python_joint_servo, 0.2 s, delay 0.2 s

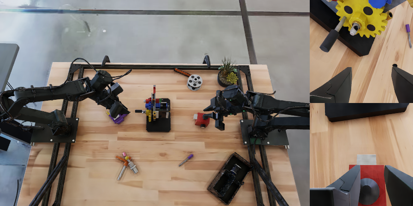R joints -21 47 22 -21 -10 -8, 64 -213 106, 9 70 -71, 99 -14 -2, 21. L joints 28 68 35 -15 31 -23, 64 149 132, -19 -74 -64, -71 -35 61, 35. Camera -300 14 1030, 41 1 -91, 1 -100 0
right.servo_j([-0.364, 0.812, 0.385, -0.370, -0.170, -0.146])
right.gripper.move(0.021)
left.servo_j([0.497, 1.189, 0.610, -0.260, 0.542, -0.401])
left.gripper.move(0.035)

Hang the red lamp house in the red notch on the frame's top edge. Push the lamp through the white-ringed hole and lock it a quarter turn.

right.servo_j([-0.360, 0.721, 0.378, -0.500, -0.150, -0.150])
left.servo_j([0.481, 1.187, 0.634, -0.315, 0.537, -0.467])
